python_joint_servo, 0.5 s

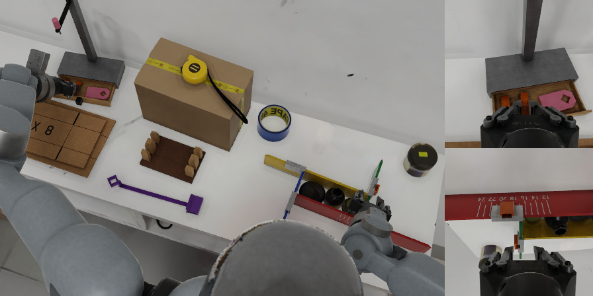R joints -23 44 -56 114 -89 1 -69, 483 -154 94, 70 -3 -72, 7 100 3, 37. L joints 6 -28 87 -31 -100 10 32, 558 690 22, 57 -2 -82, -2 -100 0, 14. Camera -80 18 1300, 42 15 -90, 34 -94 0
right.servo_j([-0.408, 0.776, -0.970, 1.982, -1.546, 0.023, -1.201])
right.gripper.move(0.037)
left.servo_j([0.111, -0.494, 1.516, -0.535, -1.738, 0.181, 0.561])
left.gripper.move(0.014)

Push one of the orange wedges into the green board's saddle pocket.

right.servo_j([-0.450, 0.781, -0.843, 2.138, -1.358, -0.121, -1.164])
right.gripper.move(0.028)
left.servo_j([0.087, -0.299, 1.464, -0.817, -1.859, 0.066, 0.528])
left.gripper.move(0.007)
